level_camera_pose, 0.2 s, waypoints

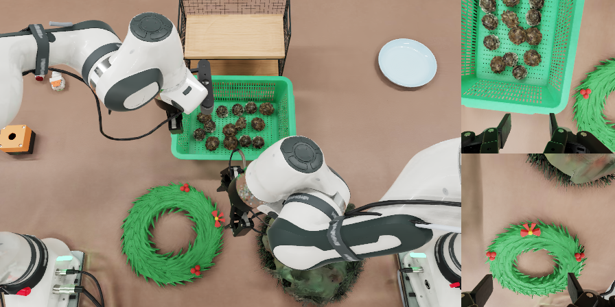R -32 870 190, -40 91 -8, 20 0 -98, 89. L -149 845 415, -1 100 -2, 11 -1 -99, 51. Camera 1051, -2 93 36, 100 2 0
R492717298460591492520500402089 L463711354499600498511499401051

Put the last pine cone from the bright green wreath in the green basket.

R492717298460592492520500402089 L462710353499600500511500401051
